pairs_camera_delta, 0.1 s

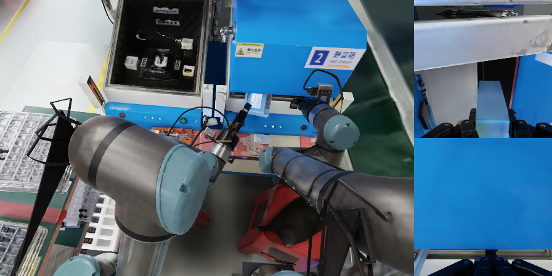R 343 -140 871, 4 -42 91, 100 6 -1, 0. L 148 -109 893, 52 -83 18, 1 -21 -98, 41. Camera 882, 2 -49 -87

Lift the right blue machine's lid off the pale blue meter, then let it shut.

R: position x=+0 y=-5 z=-7 rotation rx=+0.9 ry=+0.0 rz=+0.0 grip=-1 | L: position x=+1 y=-1 z=-5 rotation rx=+0.4 ry=+0.1 rz=+0.0 grip=-40
